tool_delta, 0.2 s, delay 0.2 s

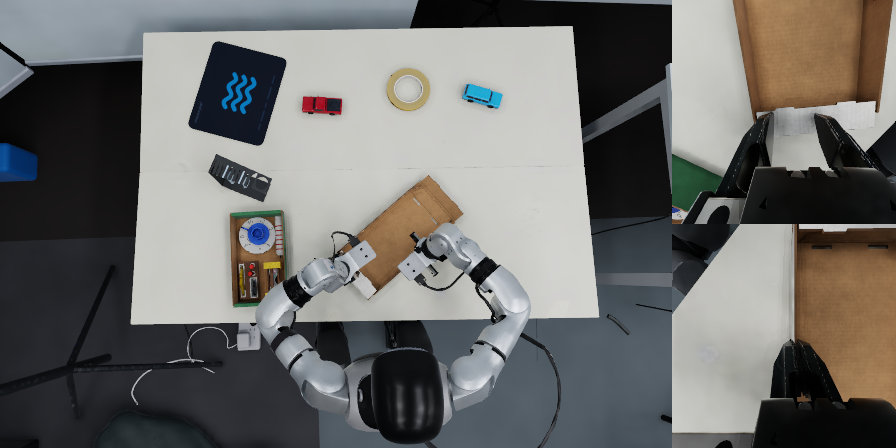R 187 1192 29, -34 90 -29, -66 0 76, 3. L 32 1175 24, 27 95 16, 58 -3 -81, 43. Camera 1222, 0 99 11, 100 0 0

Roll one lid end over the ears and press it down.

R500500500500500500497 L491492498484488527499
